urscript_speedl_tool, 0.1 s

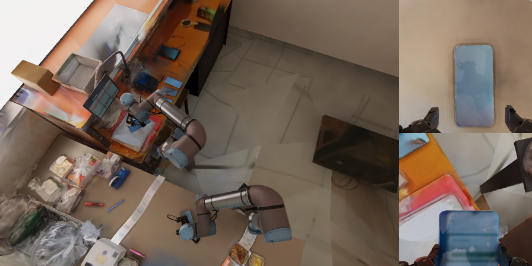R -416 1384 616, 2 100 -4, 55 -5 -84, 76. L -75 1500 -88, -3 100 1, 96 3 29, 88. Camera 1608, 0 93 36, 100 0 0

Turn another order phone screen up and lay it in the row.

speedl(in_tool([0.216, -0.185, 0.029, 0.03, -0.01, 0.52]), a=5) # right
rq_move(101) # right
speedl(in_tool([0.002, 0.002, -0.002, 0.01, 0.04, -0.01]), a=5) # left
rq_move(0) # left
